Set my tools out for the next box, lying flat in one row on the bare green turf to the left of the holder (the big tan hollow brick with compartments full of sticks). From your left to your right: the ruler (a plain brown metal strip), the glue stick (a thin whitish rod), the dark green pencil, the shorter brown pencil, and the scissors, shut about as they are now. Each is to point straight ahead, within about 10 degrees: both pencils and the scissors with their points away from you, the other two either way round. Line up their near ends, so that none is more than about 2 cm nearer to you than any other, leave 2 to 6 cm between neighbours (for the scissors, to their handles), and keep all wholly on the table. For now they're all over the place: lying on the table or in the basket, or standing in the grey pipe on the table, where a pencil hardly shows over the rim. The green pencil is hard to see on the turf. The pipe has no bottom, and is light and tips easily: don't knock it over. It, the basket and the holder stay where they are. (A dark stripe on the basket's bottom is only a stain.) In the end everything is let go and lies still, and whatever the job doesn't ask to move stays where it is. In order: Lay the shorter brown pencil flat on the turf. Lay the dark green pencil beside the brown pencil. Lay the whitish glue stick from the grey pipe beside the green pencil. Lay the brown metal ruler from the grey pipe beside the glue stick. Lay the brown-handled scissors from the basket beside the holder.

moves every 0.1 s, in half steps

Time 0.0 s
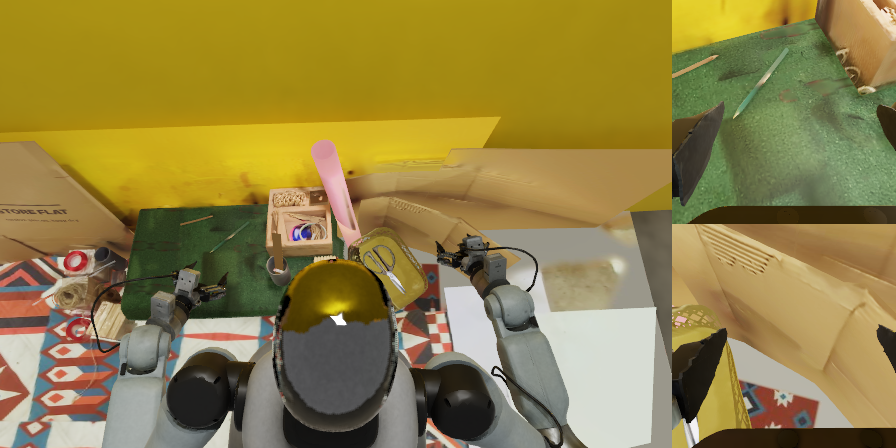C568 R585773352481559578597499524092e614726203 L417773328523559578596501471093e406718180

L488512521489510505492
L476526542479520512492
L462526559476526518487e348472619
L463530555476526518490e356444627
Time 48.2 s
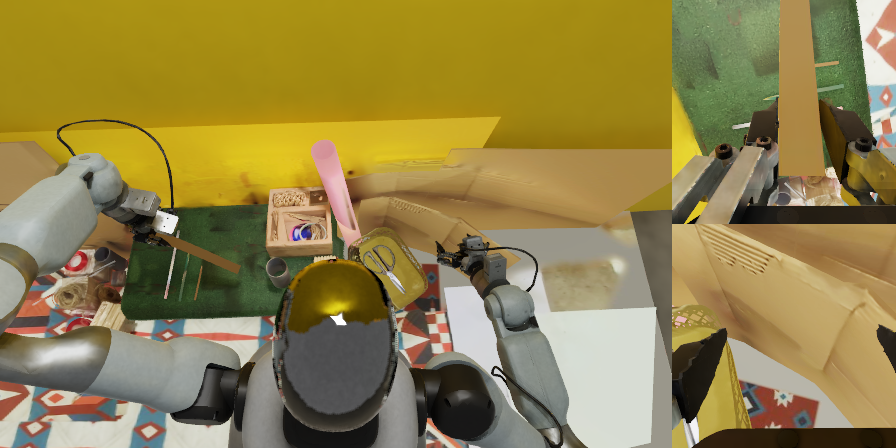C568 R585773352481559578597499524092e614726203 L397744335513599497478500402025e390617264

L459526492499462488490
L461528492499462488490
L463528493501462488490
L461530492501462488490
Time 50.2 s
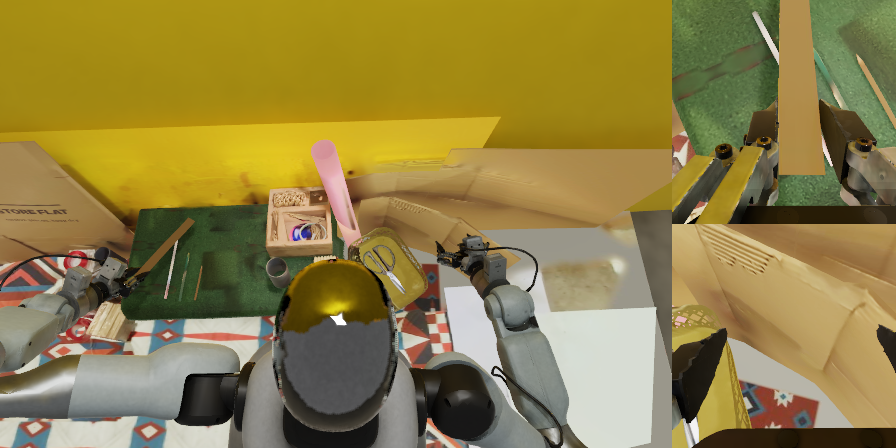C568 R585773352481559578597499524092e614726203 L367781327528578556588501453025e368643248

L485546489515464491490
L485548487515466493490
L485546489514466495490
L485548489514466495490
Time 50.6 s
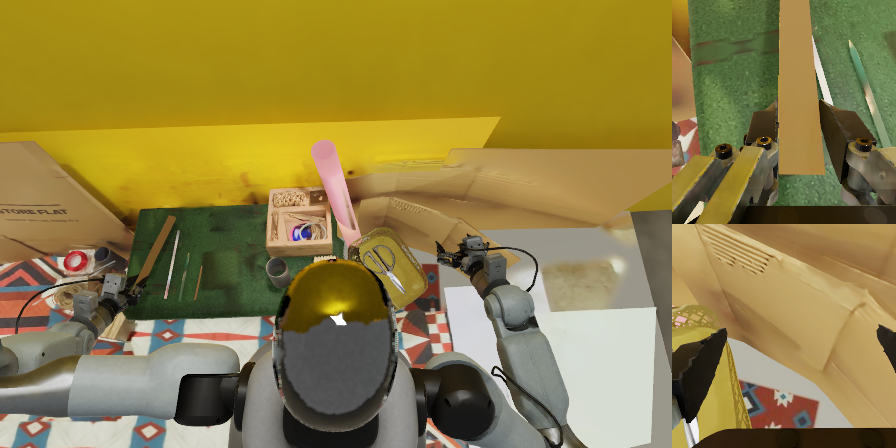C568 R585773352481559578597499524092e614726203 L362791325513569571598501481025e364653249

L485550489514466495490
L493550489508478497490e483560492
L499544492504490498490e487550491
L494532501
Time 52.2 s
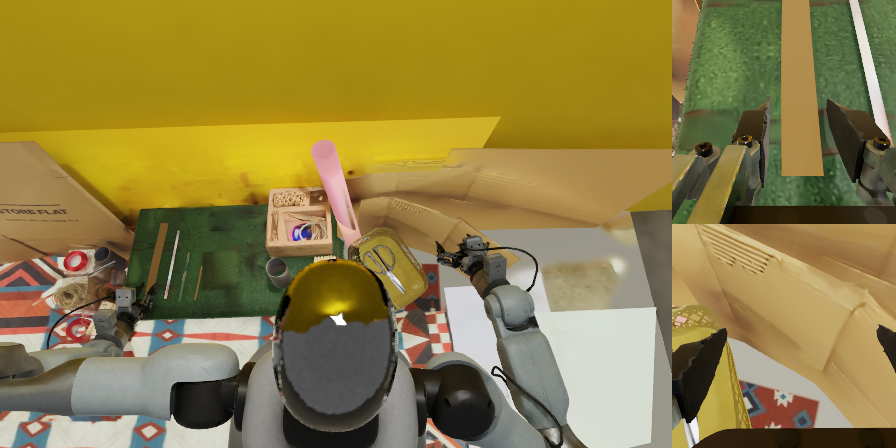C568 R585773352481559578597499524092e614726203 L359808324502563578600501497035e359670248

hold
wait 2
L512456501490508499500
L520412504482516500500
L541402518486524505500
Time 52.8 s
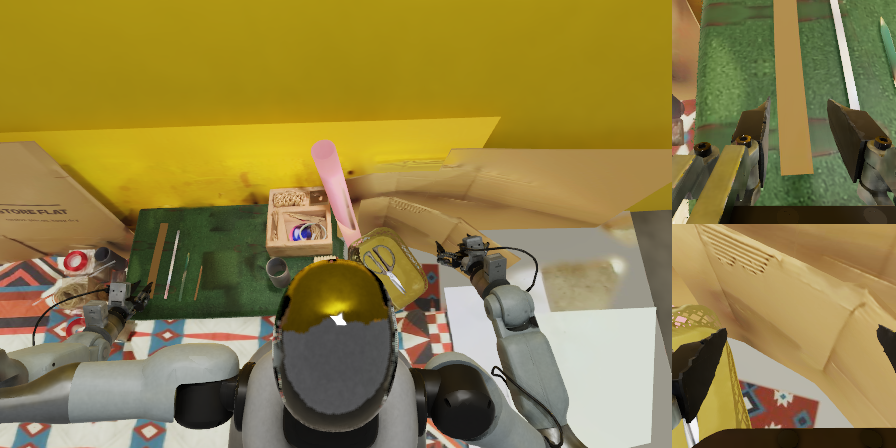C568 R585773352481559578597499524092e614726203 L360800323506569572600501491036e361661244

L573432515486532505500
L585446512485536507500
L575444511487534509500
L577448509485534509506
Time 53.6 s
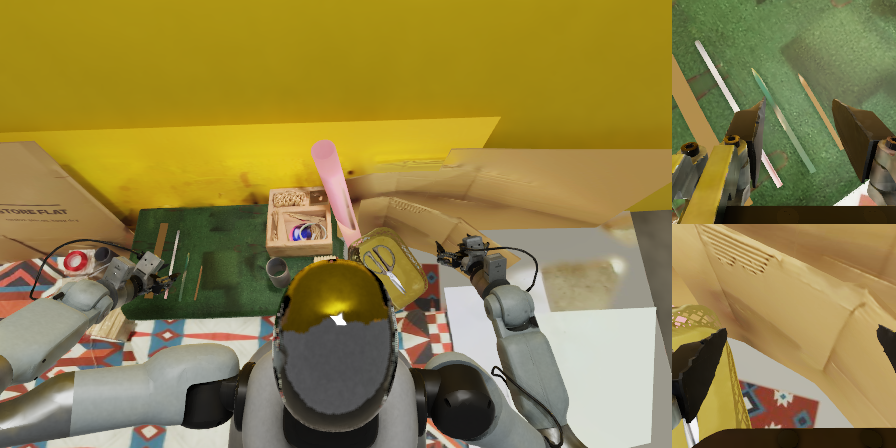C568 R585773352481559578597499524092e614726203 L388777326524584548583507445042e371640238

L575452509491536513500
L578456507493536513500
L576458507493536515500
L576462505495536514505
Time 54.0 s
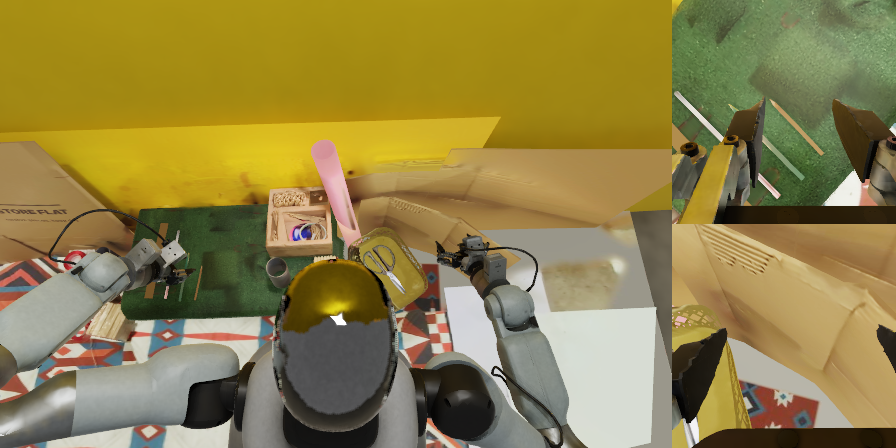C568 R585773352481559578597499524092e614726203 L402768327525590536566511426042e373635238

L574464509497536512505
L548480504497522508500
L550482505499524508500
L562480504499532510500e499498528
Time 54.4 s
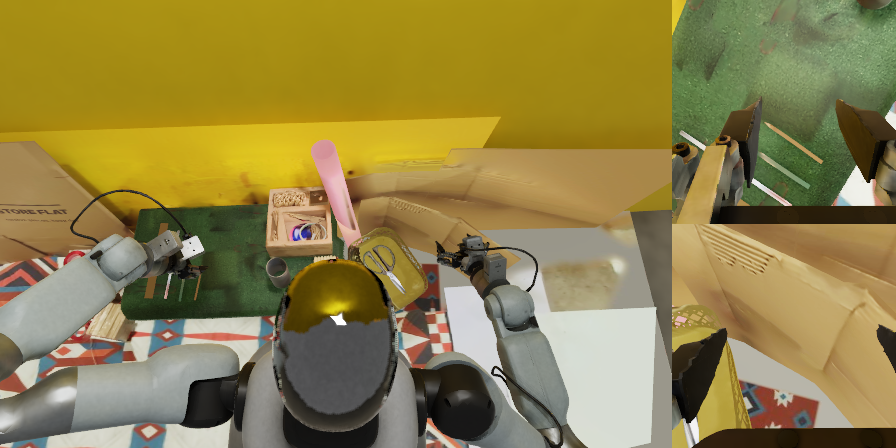C568 R585773352481559578597499524092e614726203 L413763329524592529549515414047e373635240

L552484505499524506500e500496524
L548488502499524506500
L560486504499530508500
L550488505500522504500
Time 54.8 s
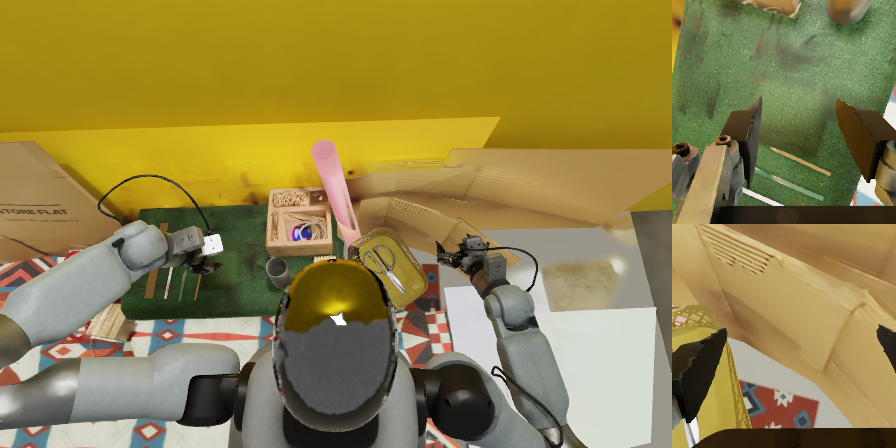C568 R585773352481559578597499524092e614726203 L425759330525594524528517406047e372635247

L550492505502524504500
L560492506501532508500
L550492503502524504500
L550496503502524502500e508492543
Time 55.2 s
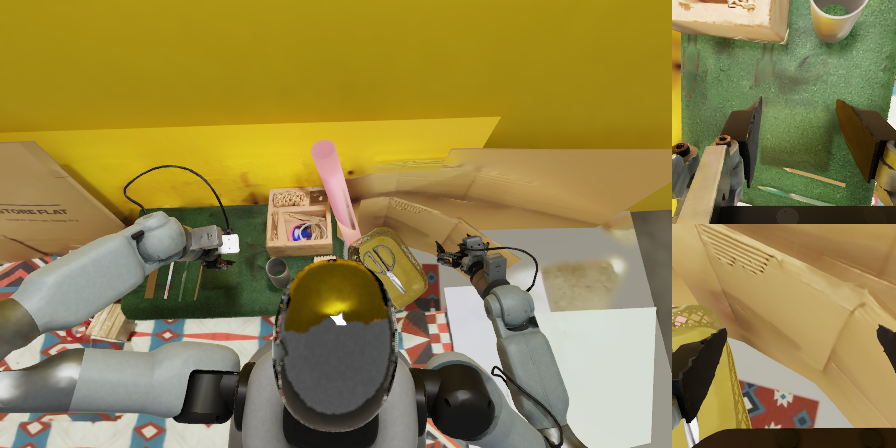C568 R585773352481559578597499524092e614726203 L435757331525594521511519402047e372637254

L562498506502532504500e514488562
L546498504502524504500
L548502504502524502500
L562504506502532502500
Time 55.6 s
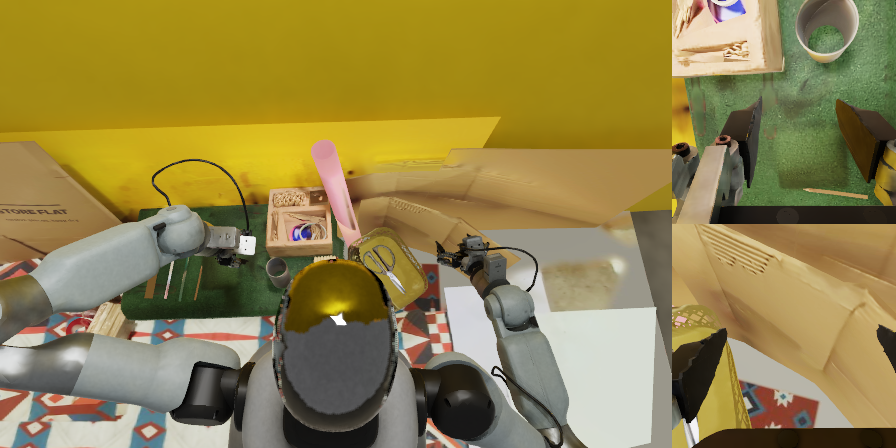C568 R585773352481559578597499524092e614726203 L446757332526595518491521403047e374635264

L546502504502522502500
L544504506502522500500
L560510508502530500500
L547508508502524500500
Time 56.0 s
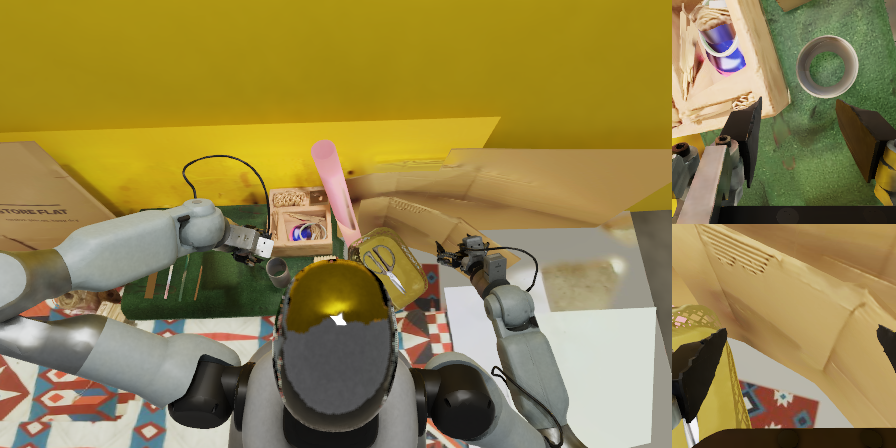C568 R585773352481559578597499524092e614726203 L456758333529595514473522406047e379633276

L547508510502522502500
L561510512502528502500
L555510509502524500500
L555512509502522500500
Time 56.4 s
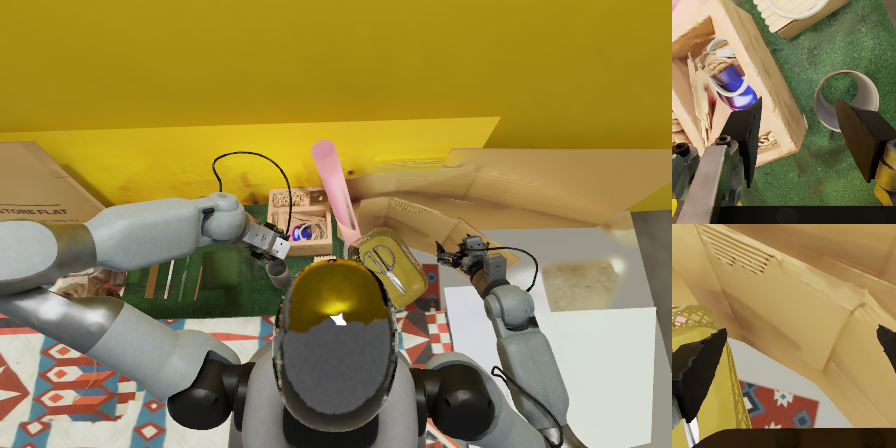C568 R585773352481559578597499524092e614726203 L467760335530595510457523413047e387631287

L563514510504524500500
L571514513504526500500
L569516510502522502500
L571518513502520502500
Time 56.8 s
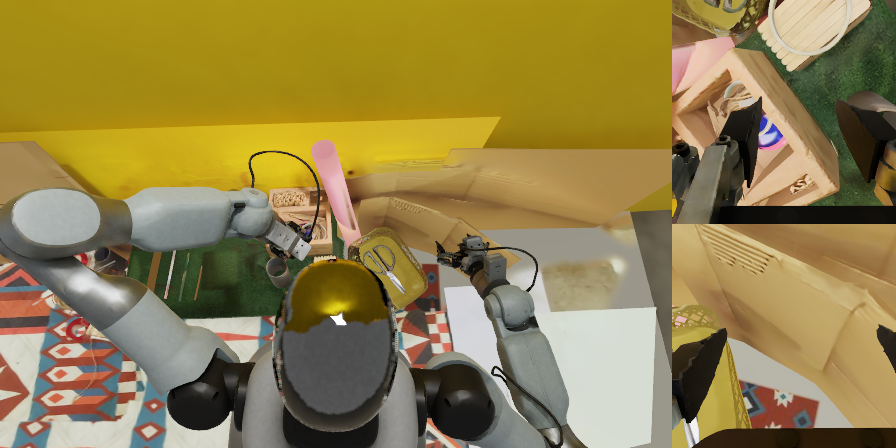C568 R585773352481559578597499524092e614726203 L480763336530595507442524422047e398630300

L573518513504520500500
L549512509502514500500
L547514508502510500500
L559520511502512502500
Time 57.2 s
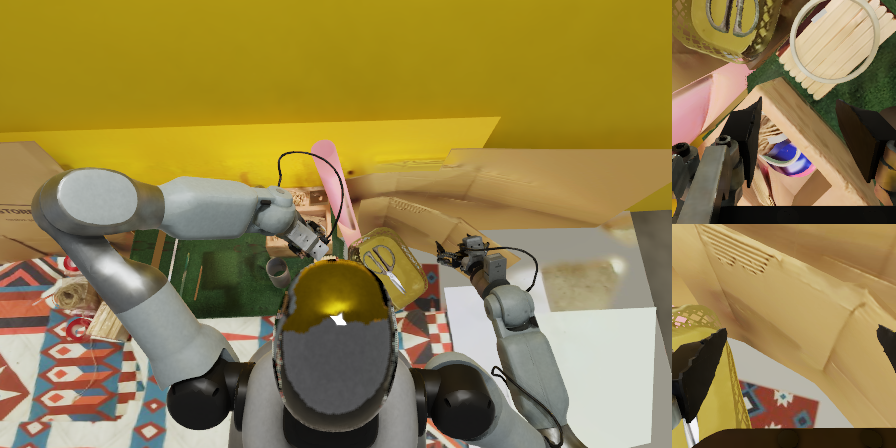C568 R585773352481559578597499524092e614726203 L490766338530595506436525428047e407631308

L572524509502514502500
L549514511502508500500
L547516510502504500500
L559522511504504502500
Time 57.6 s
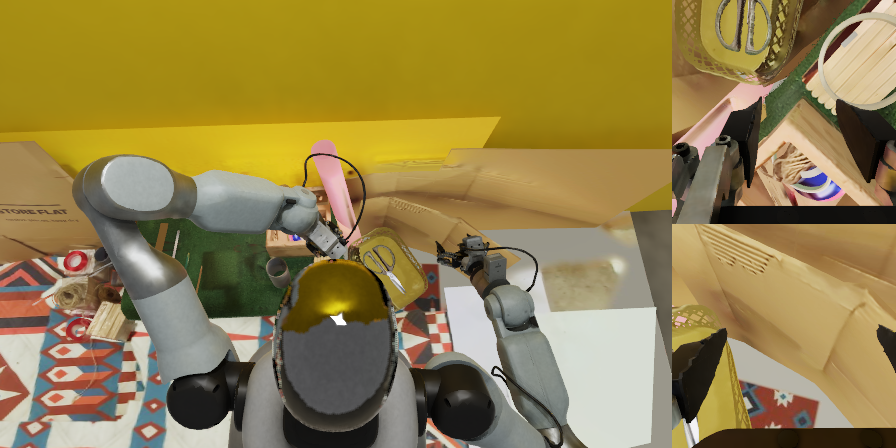C568 R585773352481559578597499524092e614726203 L503770339529596506430525433047e419634316

L574526509504508502500
L549516509
L547516510502502502500
L557522511504502504500e535546535
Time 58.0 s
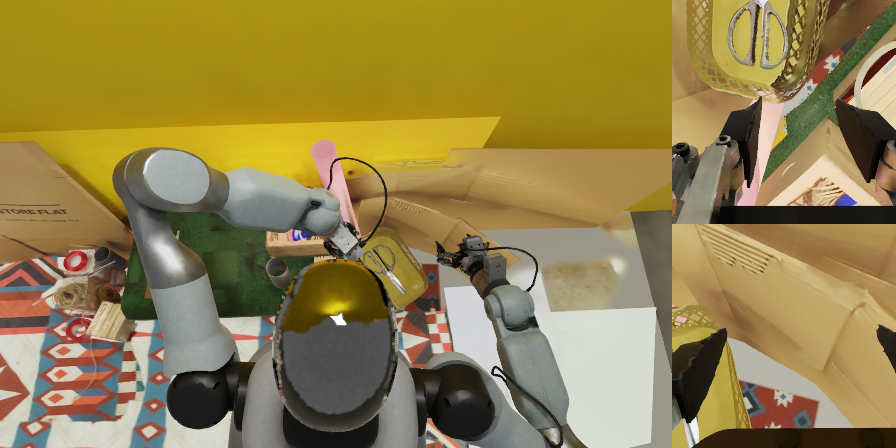C568 R585773352481559578597499524092e614726203 L513774341526596507427525437047e430637322

L574528507e538560542
L552518505500502500500
L547522508
L555532513502502502500e535556529
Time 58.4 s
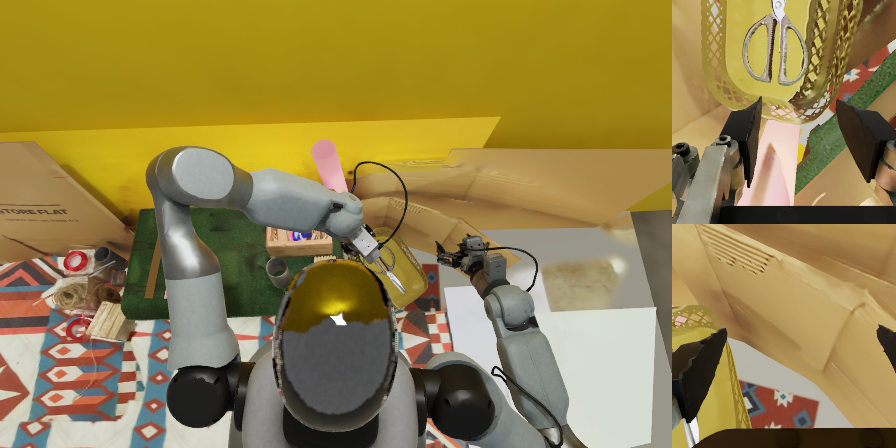C568 R585773352481559578597499524092e614726203 L524779342525597507425524439047e438646328

L565540510502504504500e543570534
L546524506
L537532511
L535550515500500504500e530566521
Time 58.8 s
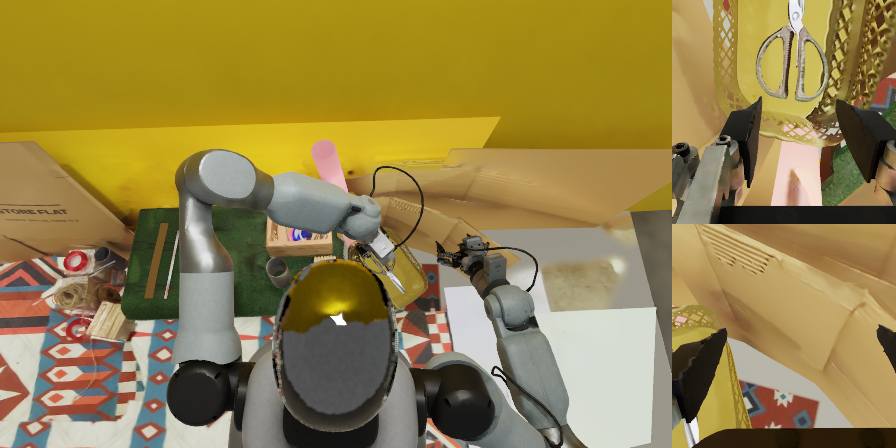C568 R585773352481559578597499524092e614726203 L533786343523597508423523440047e445656332

L539566512499502506500e536582523
L531542509
L519544510498500502500
L513558513496500504500e507576513
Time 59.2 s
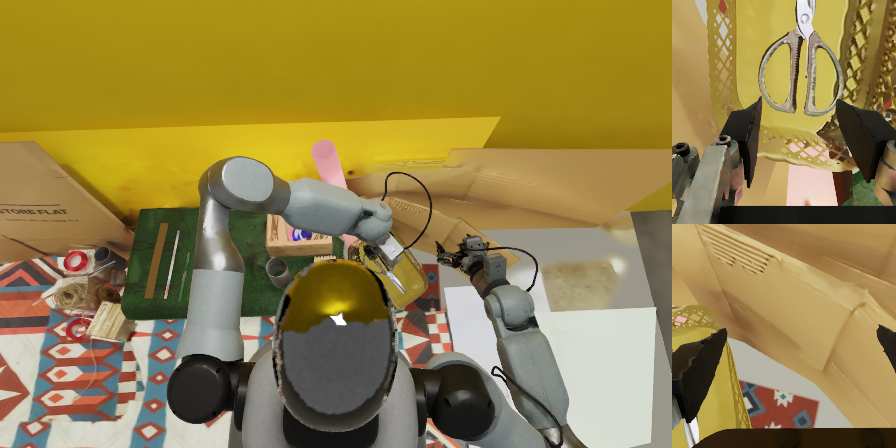C568 R585773352481559578597499524092e614726203 L538797345520598506421520442047e450668335

L511572509494500503500e501600512
L511550507
L509538509498498502500
L507536507e500558500
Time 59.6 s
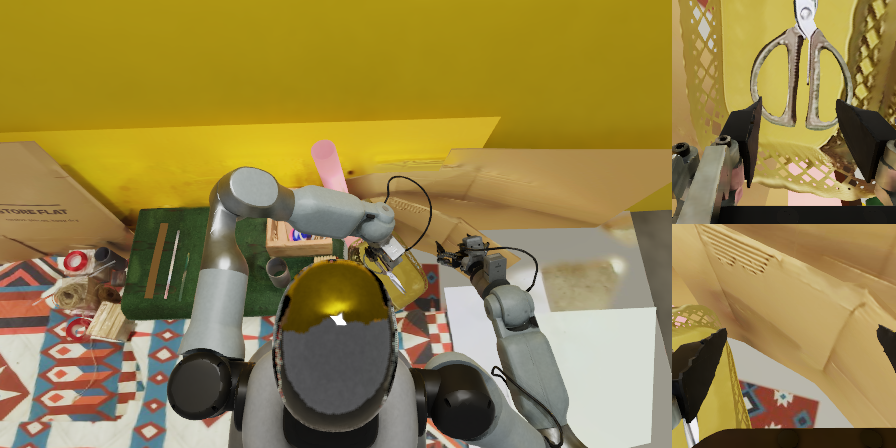C568 R585773352481559578597499524092e614726203 L540807346518598504421517442047e451682337

L506538503496500502500
L504530504
L503524508
L504520500498498502500
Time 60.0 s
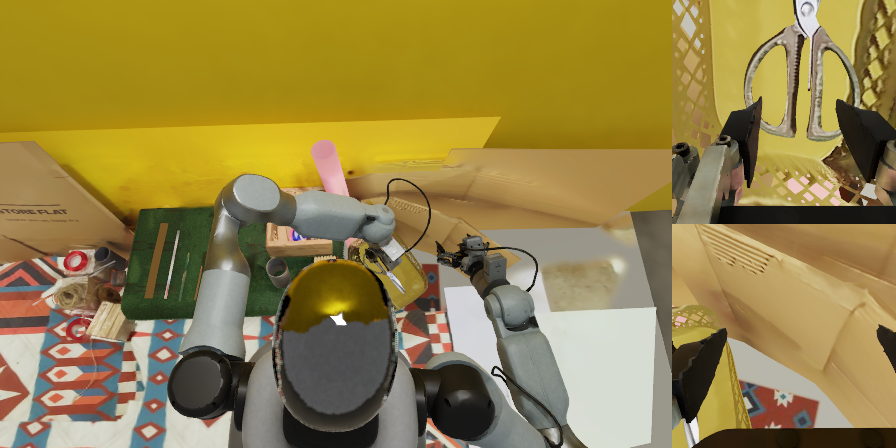C568 R585773352481559578597499524092e614726203 L540813347517598503420516442047e451690337

L504516500e498534498
L506514503
L502514502
L500514502
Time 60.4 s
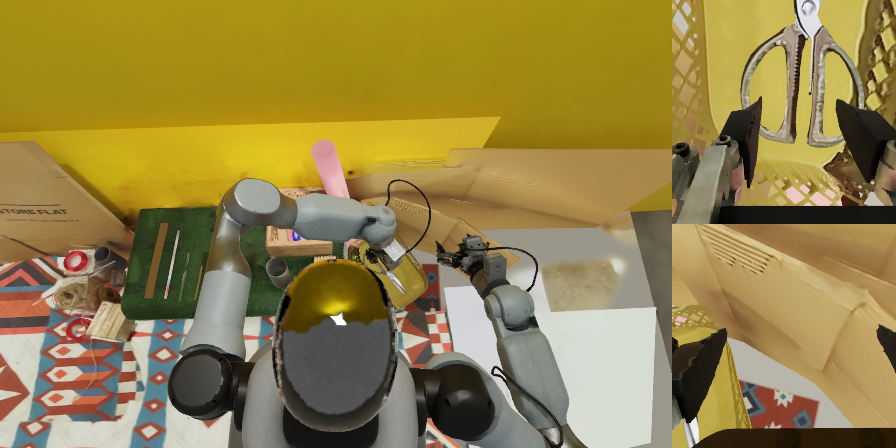C568 R585773352481559578597499524092e614726203 L540815347517599503421515441047e451694336

L502514500498500500500
L502508500
hold
hold
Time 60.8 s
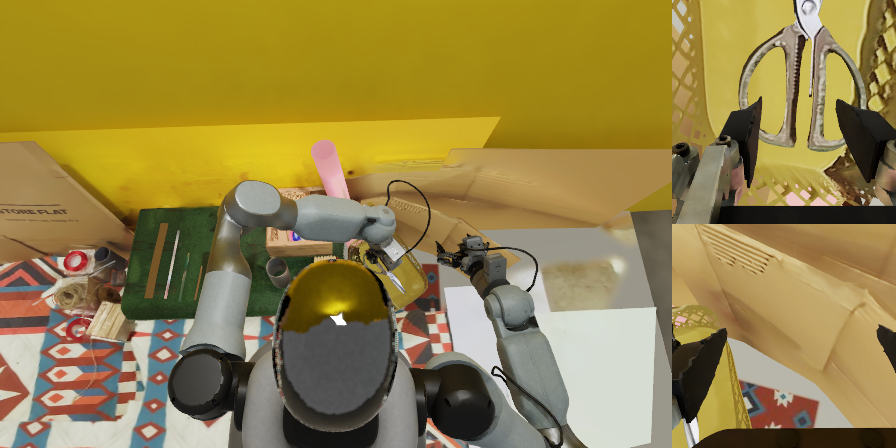C568 R585773352481559578597499524092e614726203 L541817347517599502421515441047e451696336

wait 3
L500506500
L500510498
L500512496
L500510498
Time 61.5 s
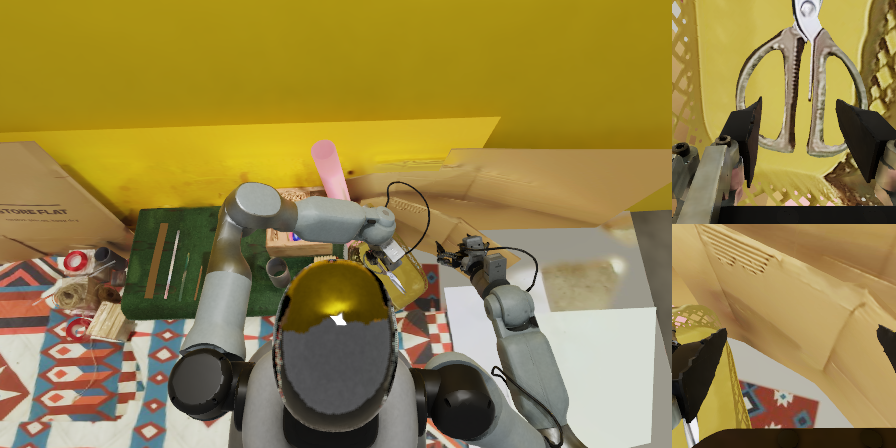C568 R585773352481559578597499524092e614726203 L541818347517599502421515441047e451698336

L500510498
L500510498
L500512496
L500510500
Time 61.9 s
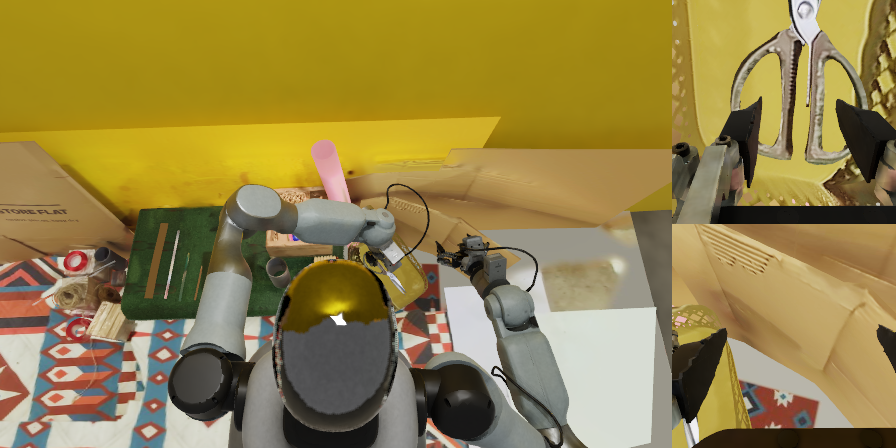C568 R585773352481559578597499524092e614726203 L541820346517599502420515441047e451700335

L500510500
L500510498
L500512496
L500510498
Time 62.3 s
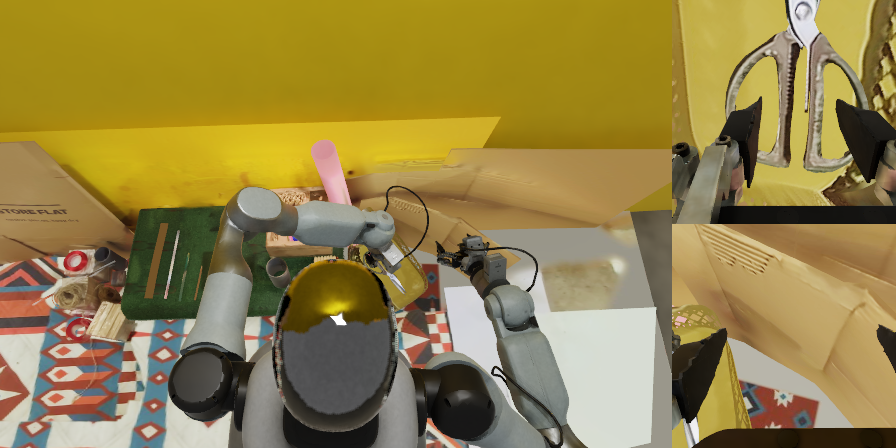C568 R585773352481559578597499524092e614726203 L541823346517599502420515441047e451702335

L500510500
L500512502
L500510500
L500508500
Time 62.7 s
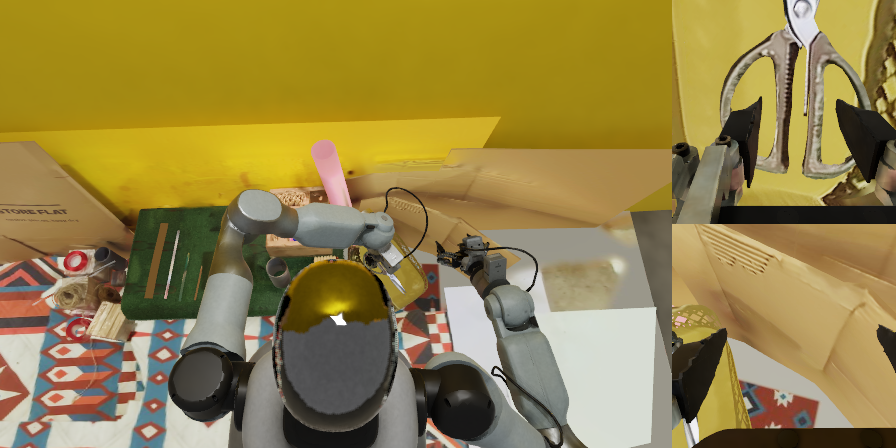C568 R585773352481559578597499524092e614726203 L541825346517599502421515441047e451705334

L500506500
L500506500
L500504500
L500504500
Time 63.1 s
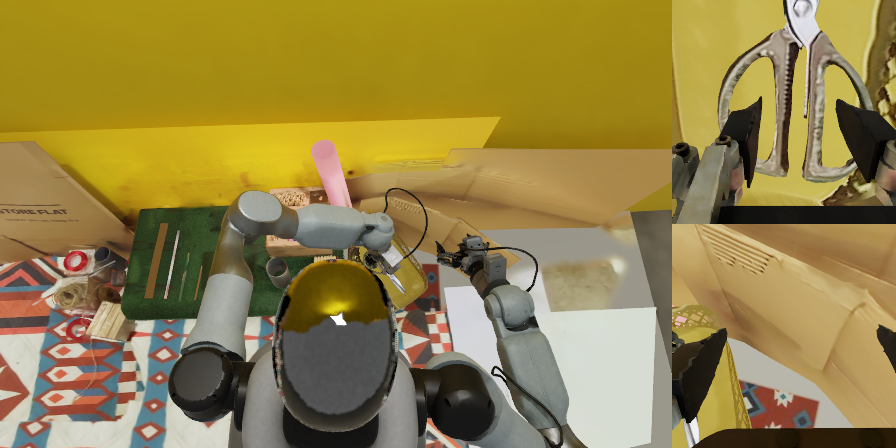C568 R585773352481559578597499524092e614726203 L541826346517599502421515441047e451706334

L500504500
L500504500
L500504500
L500500500
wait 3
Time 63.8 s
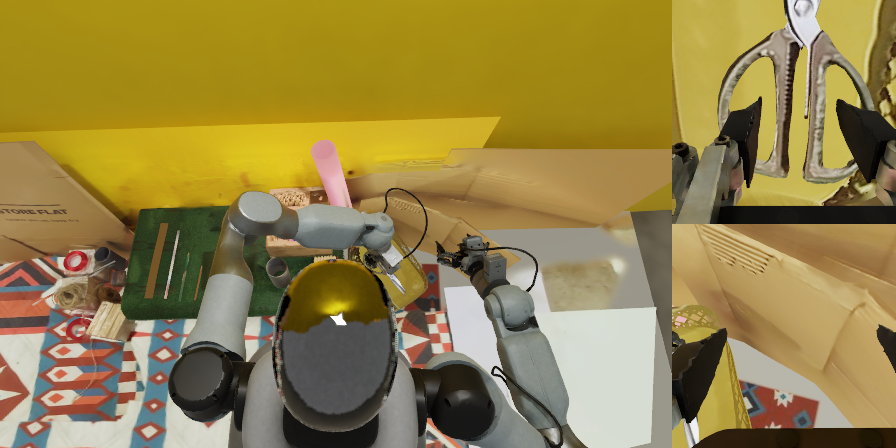C568 R585773352481559578597499524092e614726203 L541826346517599502421515441047e451706334

L500502500500500500487
L500502500500500500487
L500502500500500500460
L500502500500500500462
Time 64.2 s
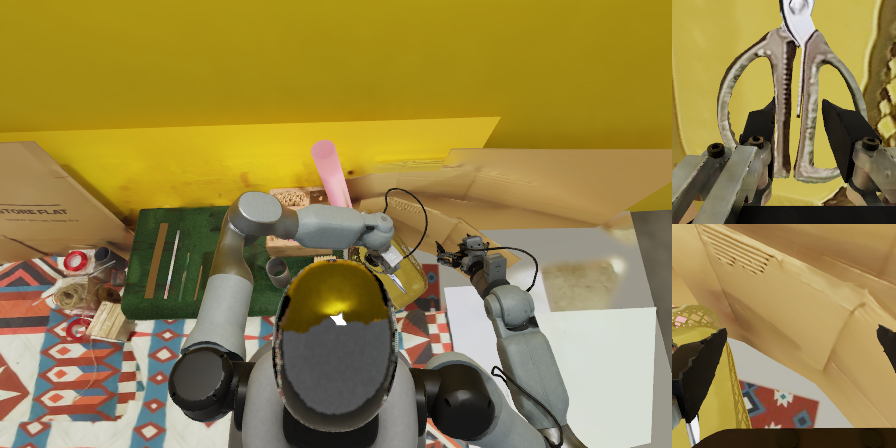C568 R585773352481559578597499524092e614726203 L541826346517599502421514441029e451706334

L500500500500500500472
L500500500500500500472
L500492500500500500472
L500484500
L500452500
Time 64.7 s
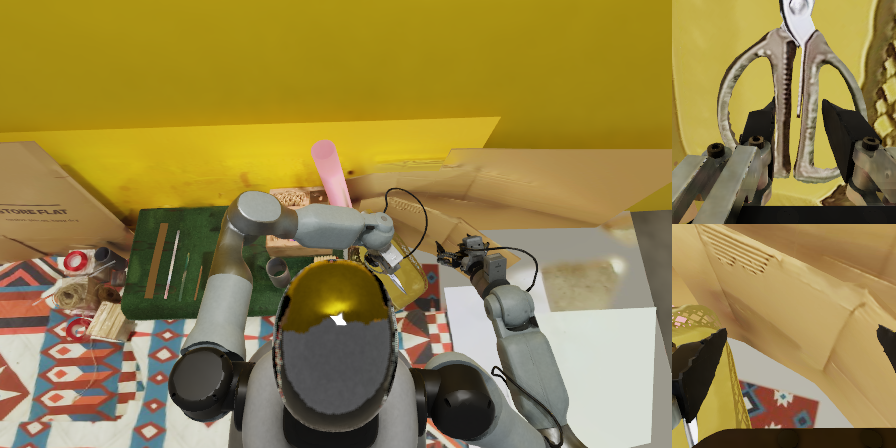C568 R585773352481559578597499524092e614726203 L540824346516599501421514441029e450704334

L502422502
L506394505
L504384500
L504426500
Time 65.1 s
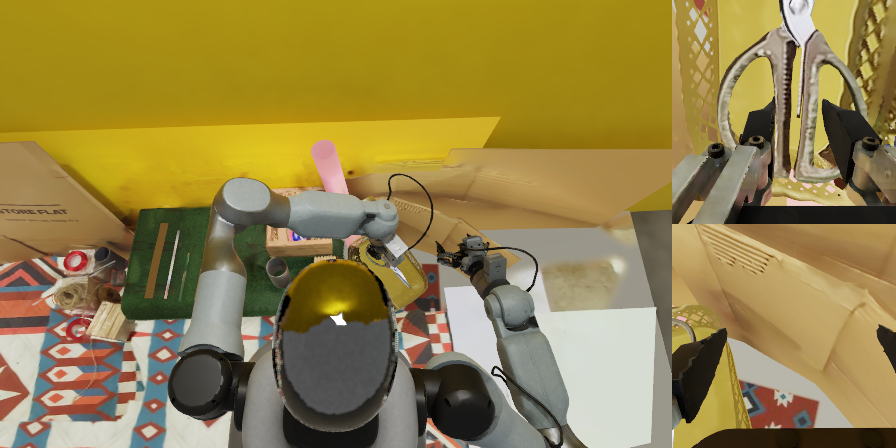C568 R585773352481559578597499524092e614726203 L540807346516599502421514440029e447695336

L504474498e500474502
L499500494e504488500
hold
L500496500
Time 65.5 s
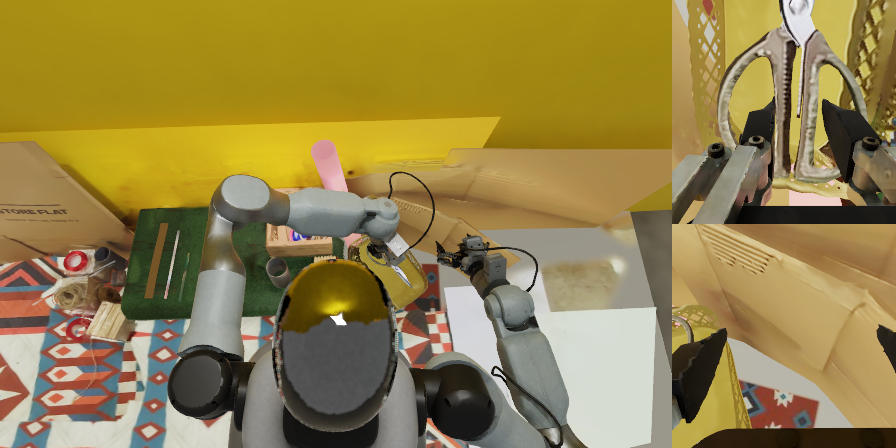C568 R585773352481559578597499524092e614726203 L541804346517599502421514441029e446691337

hold
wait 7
L494452495498488496490
L489406491495476493490
L481380490495472489490
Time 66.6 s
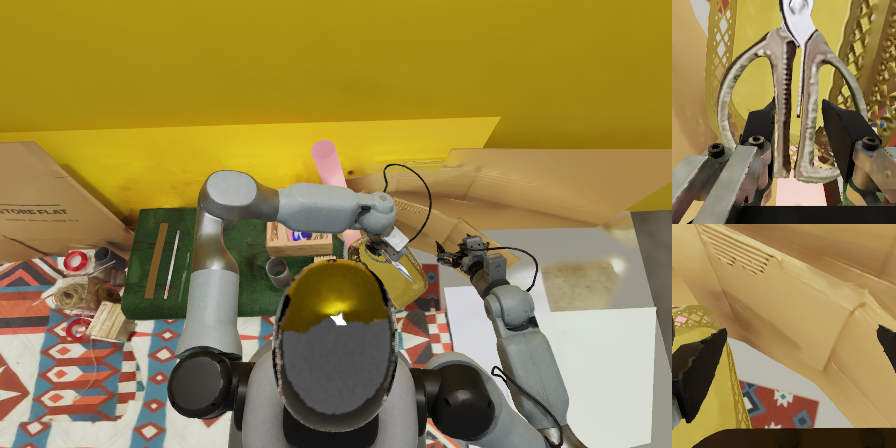C568 R585773352481559578597499524092e614726203 L539795346518598502427515433029e441688337

L471386483493472489490
L450400479493468493490e419444486
L438408478493466493490e436376476
L433432482494472495490
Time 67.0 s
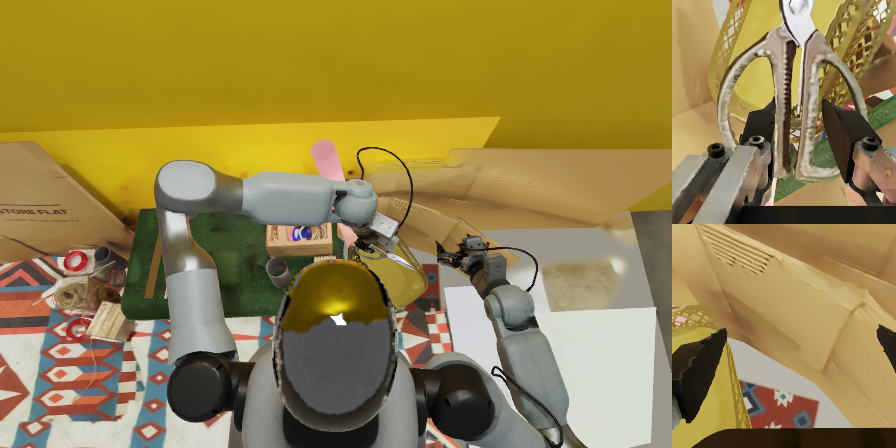C568 R585773352481559578597499524092e614726203 L529772342525597501448514415029e425671333

L428456491496476500490
L433470484494478499490e453424466
L457478492498486500490e478436474
L455480492498486500490
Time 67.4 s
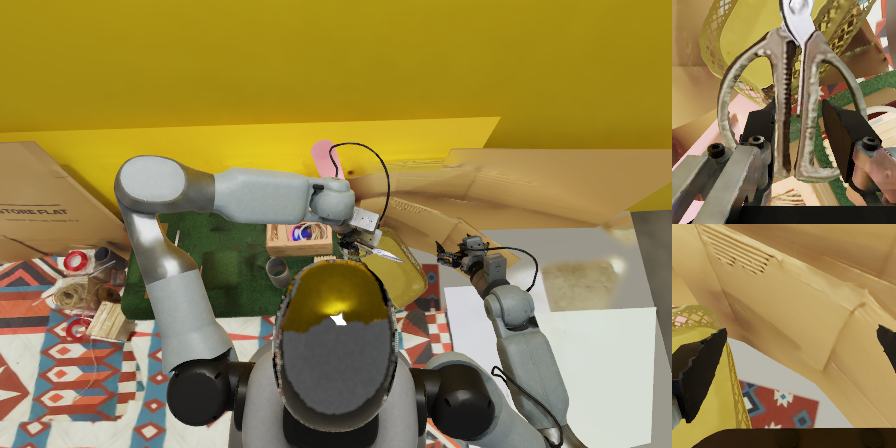C568 R585773352481559578597499524092e614726203 L517766340526597502461512409029e416656327

L441480487494482499490
L431476488492478499490e444456457
L457484492496486500490e475452468
L452486494498484500490
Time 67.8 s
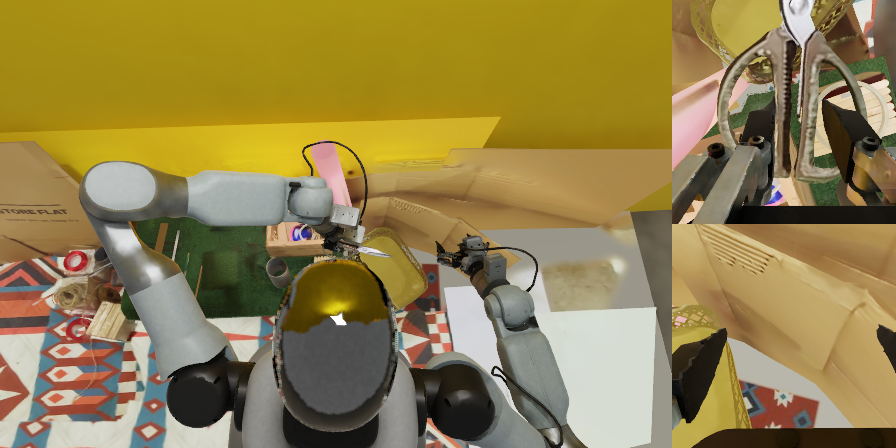C568 R585773352481559578597499524092e614726203 L507762338527596501474508404029e407649320

L439484490498478500490
L429482489496474500490e449462445
L431486488496476500490e455458444
L426488491498474500490
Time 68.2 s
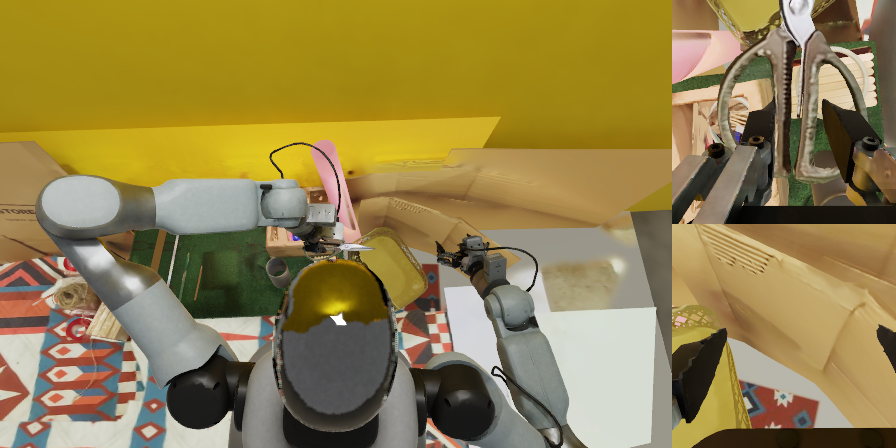C568 R585773352481559578597499524092e614726203 L493759337527596504492506401029e397643310

L433490490498476500490
L433492488500474502490e467464443
L431492490500472502490e476458437
L437494490500476502490
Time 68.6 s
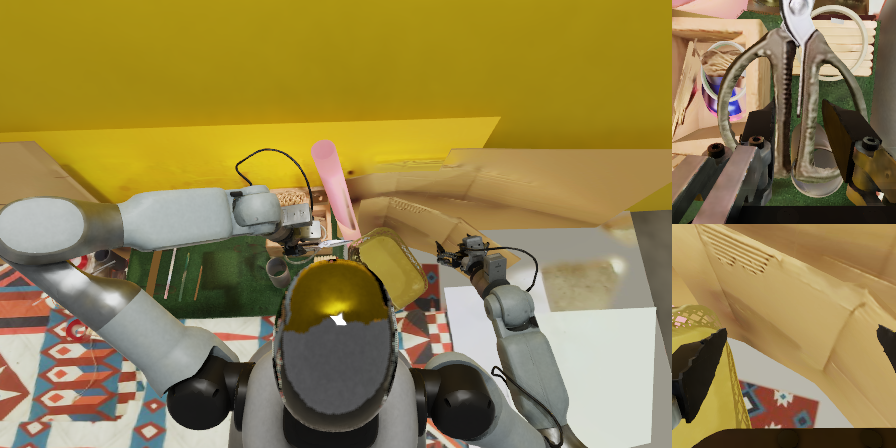C568 R585773352481559578597499524092e614726203 L479757335525596509511506401029e389637298

L436496492500476502490
L430498492500472504490e479472442
L438498492500476504490e493466449
L438500492500476502490
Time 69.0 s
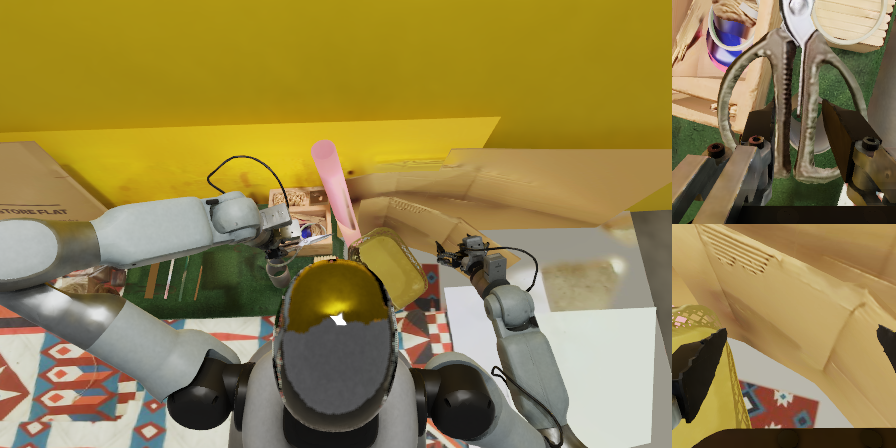C568 R585773352481559578597499524092e614726203 L468756334522597512527506404029e385633288

L432500494500472502490
L442502493498476504490e500470456
L442502495500476504490e512462459
L430502496499470506490
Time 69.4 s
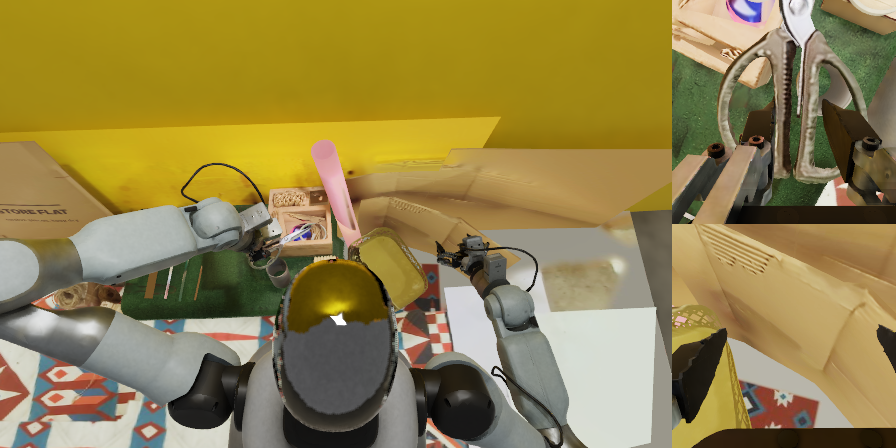C568 R585773352481559578597499524092e614726203 L454756333517597516547507412029e383629278

L440504492500476504490
L444504495500476504490e517468467
L434504494498472504490e533452467
L438502498499476506490
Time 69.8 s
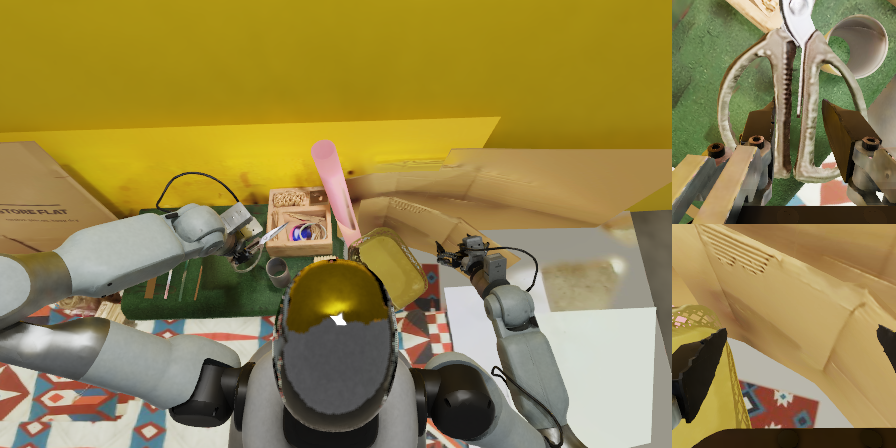C568 R585773352481559578597499524092e614726203 L442757332511598518562507422029e385624270

L440506496499474506490
L432506494499470506490e536462483
L446506493498476504490e551450493
L444512493497474506490
